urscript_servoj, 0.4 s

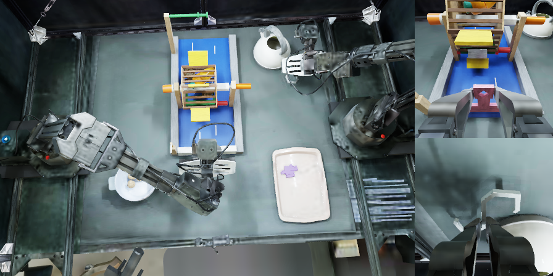R joints -36 -8 57 -47 32 94, 218 -293 33, 47 -1 -88, 1 100 0, 4. L joints -27 39 -11 52 95 -129, -41 23 84, 87 -3 -49, -3 -100 1, 27. Camera -316 27 970, 32 -1 -95, -6 -100 -1
servoj([-0.6266, -0.1350, 0.9998, -0.8218, 0.5546, 1.6440]) # right
rq_move(239) # right
servoj([-0.4712, 0.6820, -0.1855, 0.9121, 1.6495, -2.2520]) # left
rq_move(147) # left

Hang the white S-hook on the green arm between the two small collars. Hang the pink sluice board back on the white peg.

servoj([-0.6382, -0.2927, 0.9101, -0.3585, 0.5996, 1.3682]) # right
rq_move(255) # right
servoj([-0.5103, 0.6094, -0.2177, 0.9118, 1.7525, -2.1866]) # left
rq_move(192) # left
